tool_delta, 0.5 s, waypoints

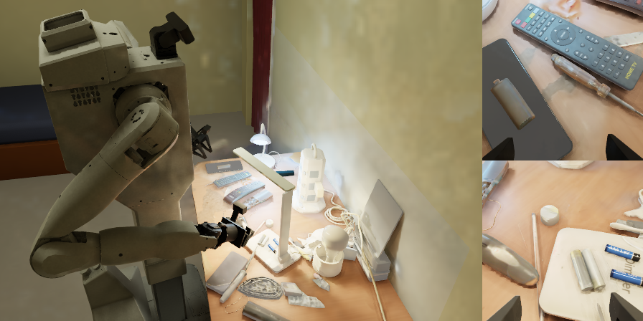R 15 1019 1059, 55 51 66, 77 0 -64, 56. L -154 1031 1566, 64 72 -26, -39 1 -92, 57. Camera 1141, 0 56 83, 100 0 0

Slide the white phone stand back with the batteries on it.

R463512449483491511501 L500499500500500499501
